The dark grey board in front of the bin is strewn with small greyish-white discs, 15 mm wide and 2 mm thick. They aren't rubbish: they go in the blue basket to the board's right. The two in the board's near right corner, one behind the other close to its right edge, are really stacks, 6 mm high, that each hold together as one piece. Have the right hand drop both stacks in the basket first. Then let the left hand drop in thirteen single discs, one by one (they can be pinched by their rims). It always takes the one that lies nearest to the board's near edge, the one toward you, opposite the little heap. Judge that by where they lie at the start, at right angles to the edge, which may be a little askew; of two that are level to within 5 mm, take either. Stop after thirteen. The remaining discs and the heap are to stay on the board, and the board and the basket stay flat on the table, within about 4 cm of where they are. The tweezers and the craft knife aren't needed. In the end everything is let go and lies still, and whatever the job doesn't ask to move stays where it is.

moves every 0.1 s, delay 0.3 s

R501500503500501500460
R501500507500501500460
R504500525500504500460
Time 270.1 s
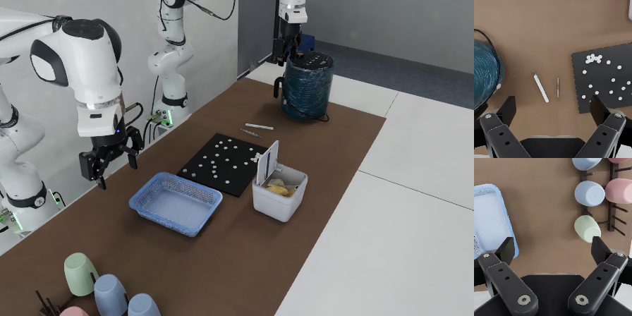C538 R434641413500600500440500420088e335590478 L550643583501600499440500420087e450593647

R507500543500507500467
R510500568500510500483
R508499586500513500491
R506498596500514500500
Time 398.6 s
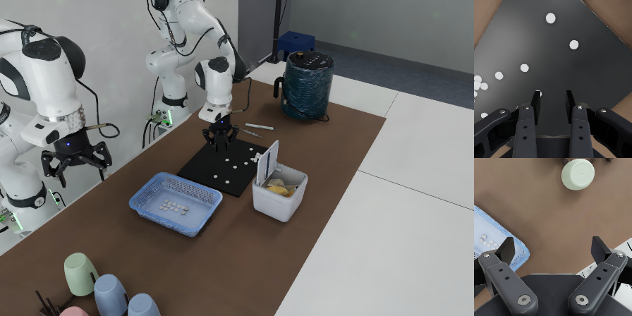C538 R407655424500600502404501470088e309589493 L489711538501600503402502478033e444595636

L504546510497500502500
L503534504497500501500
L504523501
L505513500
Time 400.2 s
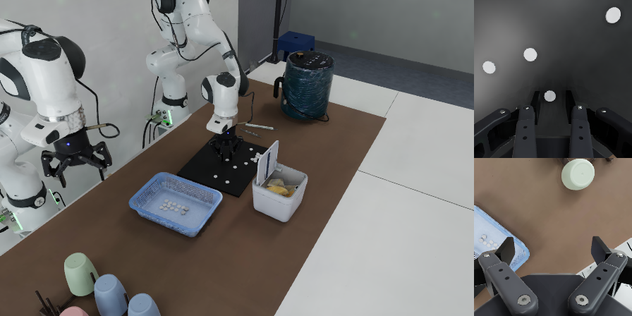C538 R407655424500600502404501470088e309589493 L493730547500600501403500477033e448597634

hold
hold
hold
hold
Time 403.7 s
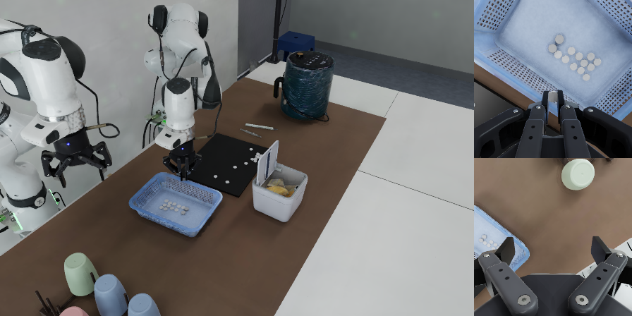C538 R407655424500600502404501470088e309589493 L457708489497600499402497480013e448614608

L501533481501498496490
L503522485500497496490
L504511487500498495490
L505505490499498495490
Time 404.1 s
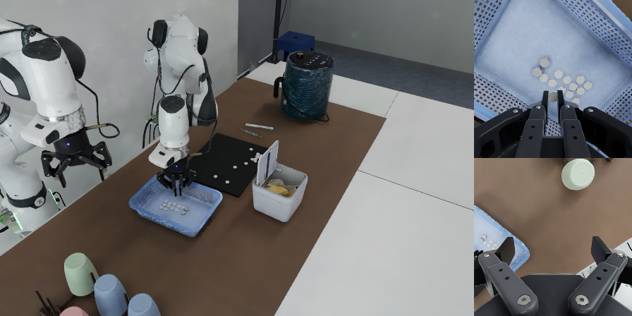C538 R407655424500600502404501470088e309589493 L453720481496600501402496480013e448625598

L504503491499498495490
L503504493500498495490
L503504493500498495490
L503505493500498495490
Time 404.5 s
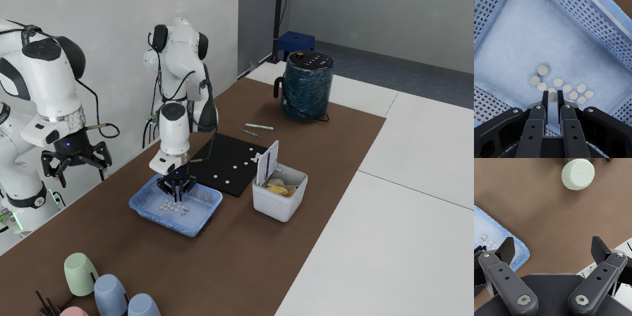C538 R407655424500600502404501470088e309589493 L453721479496600500402496480013e448628596

L502505494500499496490
L501505495
L501503497
L502501499
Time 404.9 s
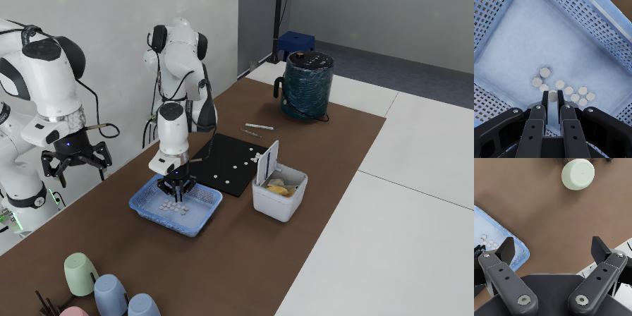C538 R407655424500600502404501470088e309589493 L454721478498600500402498479013e447628596

L502500500
L501499501
L500498502
L499499502
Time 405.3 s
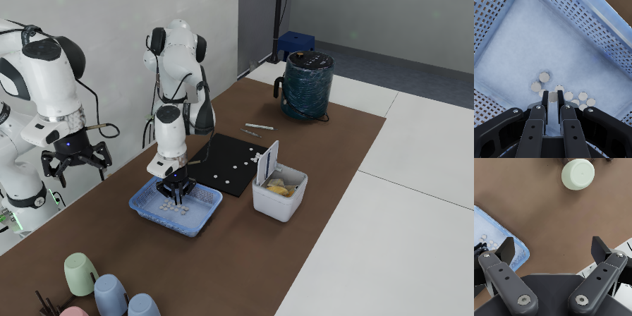C538 R407655424500600502404501470088e309589493 L454723477500600500402500478013e447630595

L499499502
L499499502
L499499502
L499499502
L499499502
L499496502500500500521
L499492502500500500521
L501480505500500500521
L504467508500500500513
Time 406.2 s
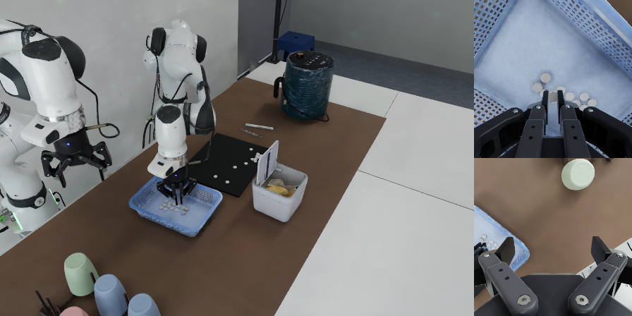C538 R407655424500600502404501470088e309589493 L454723477500600500402500478013e447630595

L514461523
L522460538
L533472559
L539484577
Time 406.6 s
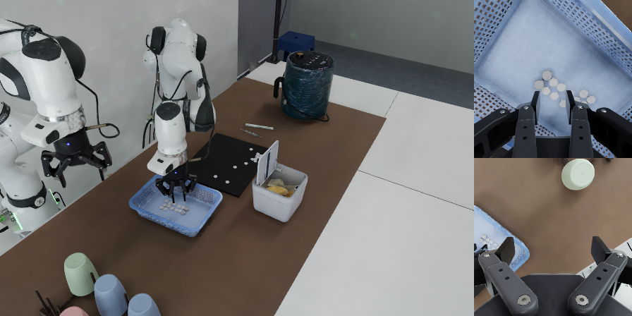C538 R407655424500600502404501470088e309589493 L455717478501600500402501478033e447626597

L539494585
L537500587
L531504581
L526507574
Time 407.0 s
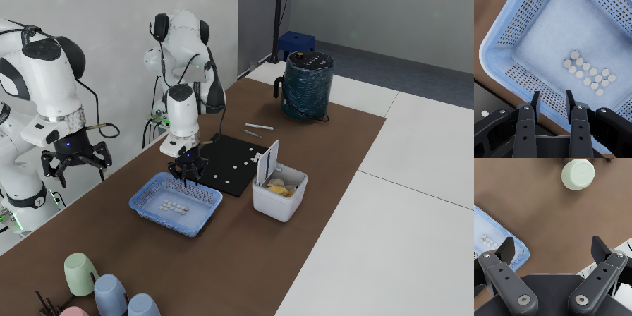C538 R407655424500600502404501470088e309589493 L466710489502600501403502478033e449617605

L519519562
L514530552
L508543539
L505550529498500502500
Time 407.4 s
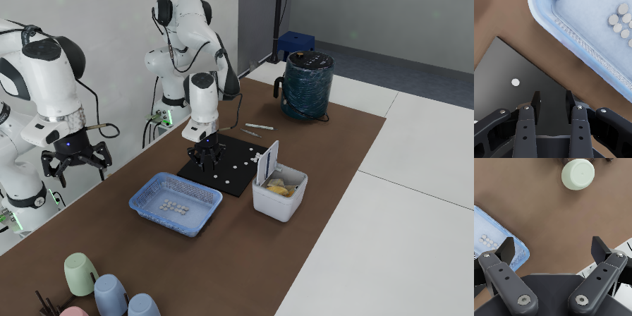C538 R407655424500600502404501470088e309589493 L479711509502600502402502478033e451606618

L502545520498500502500
L501537512
L501525506
L502515503
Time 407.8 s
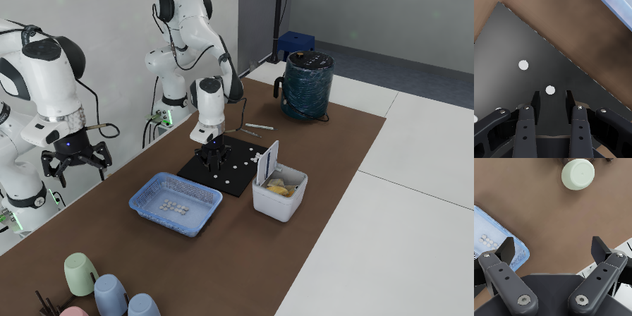C538 R407655424500600502404501470088e309589493 L482724520501600502402502478033e451604622

L503509502
L504506502
L504505502
L504506502
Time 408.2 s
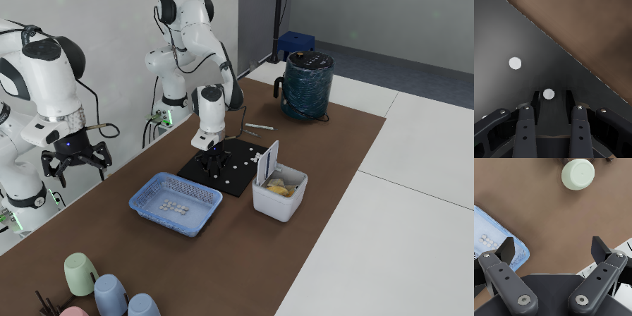C538 R407655424500600502404501470088e309589493 L481729521500600502402500478033e453605621

L504506502
L504506502
L503506502
L503506502
L503506503
L502504503
L500501501
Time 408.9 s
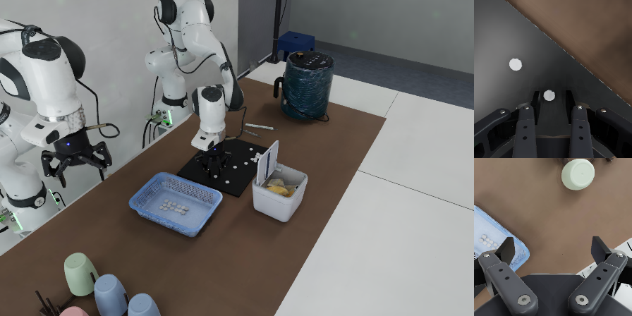C538 R407655424500600502404501470088e309589493 L482730521500600501402500478033e453605621

hold
hold
hold
L499500501500499501466
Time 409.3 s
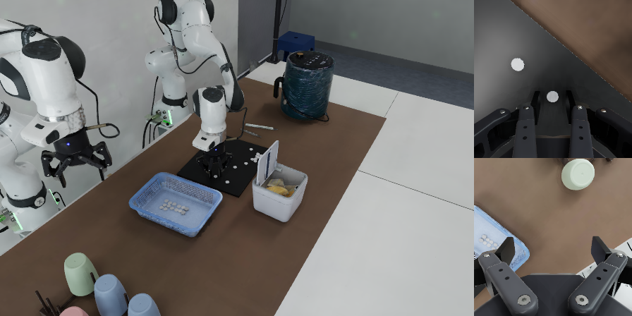C538 R407655424500600502404501470088e309589493 L483731522500600500402501479033e453605621

L499500501500499501466
L499500501500499501466
L499500501500499500481
L499500501500499500487
L499500501500499500487
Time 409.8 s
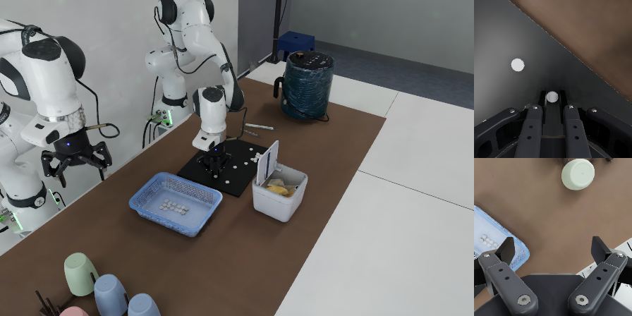C538 R407655424500600502404501470088e309589493 L483731521500600500402500479016e453605621

L499500501500499500487
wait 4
L499497501
L499493501
L498475498
L496458494
L489442478
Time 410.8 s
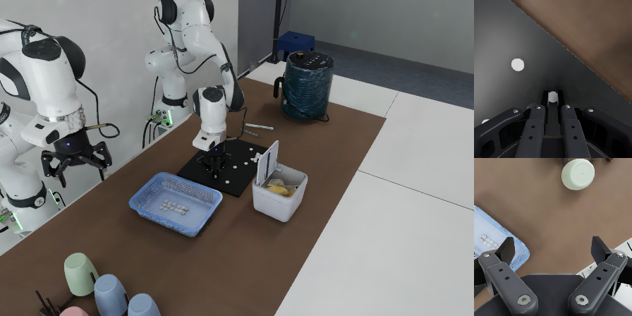C538 R407655424500600502404501470088e309589493 L483731521500600500402500478013e453605621

L483431461
L474441440
L469457426
L469478420
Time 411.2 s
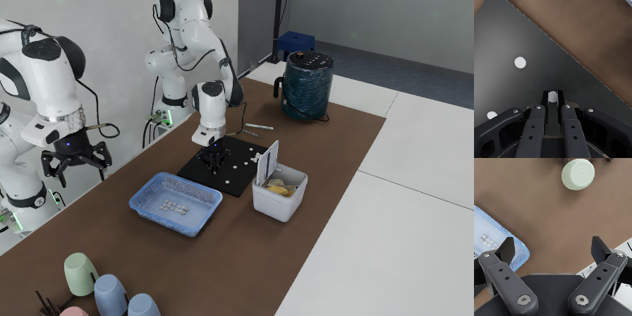C538 R407655424500600502404501470088e309589493 L481720519501600500403500477013e450604622

L474495417
L483510422
L489518428
L495528440
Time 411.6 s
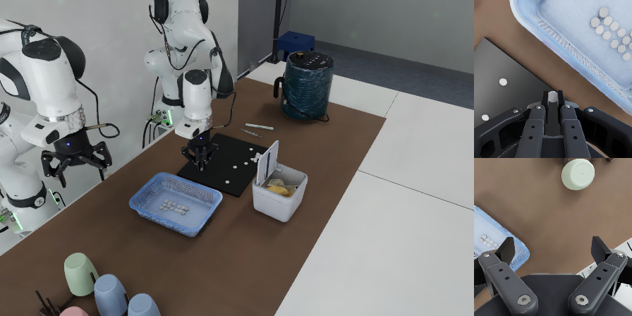C538 R407655424500600502404501470088e309589493 L469708501500600499402500478013e448608615

L499533451
L503533464
L506529473
L509517481
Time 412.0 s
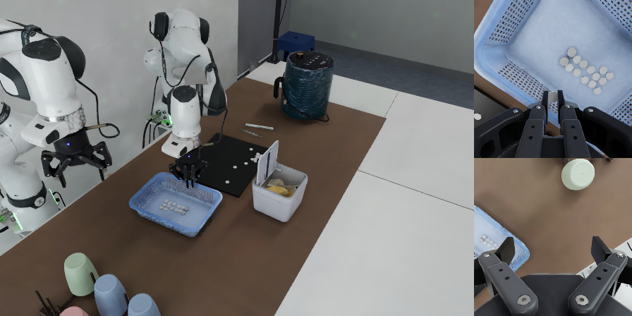C538 R407655424500600502404501470088e309589493 L462715484498600499402498478013e449620602

L511507486
L511498489500500497490
L511495492500500497490
L510494493501500497490
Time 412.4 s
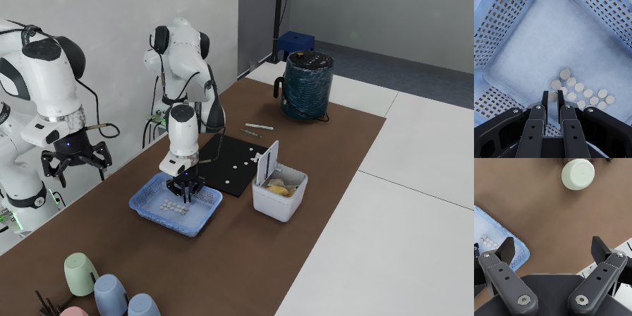C538 R407655424500600502404501470088e309589493 L461724479497600500402497478013e449628596

L510496494501500497490
L508496494
L505497493
L503498494
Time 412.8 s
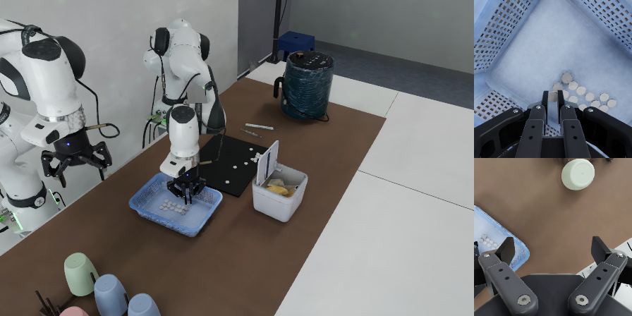C538 R407655424500600502404501470088e309589493 L462724479498600500402498478013e450630596

L501498496
L500498498
hold
L499499501
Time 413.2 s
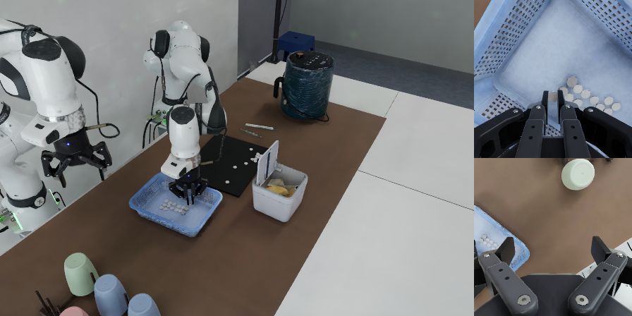C538 R407655424500600502404501470088e309589493 L464723478500600501402500478013e450631595

L498499502
L498500502
L499500502
L500500502
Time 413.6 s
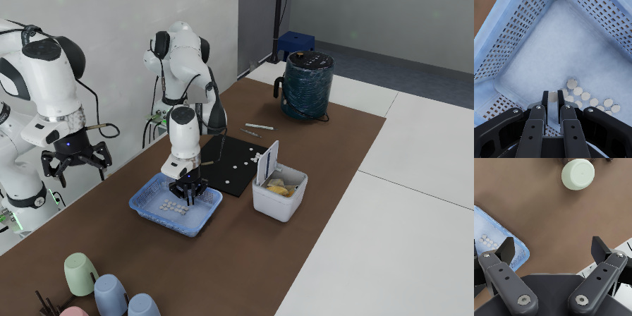C538 R407655424500600502404501470088e309589493 L464723477500600500402500478013e449632594

L500500502
L500500502
L500500502
L500500502500500500523
L500499502500500500523
L500493502500500500523
L500487502500500500515
L500470502
L501454502
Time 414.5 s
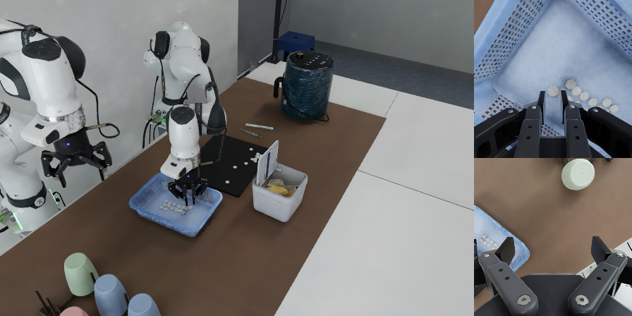C538 R407655424500600502404501470088e309589493 L463723477500600500402500478027e449632594

L501437504
L500427506
L497424519499500501540
L494425531499501501540
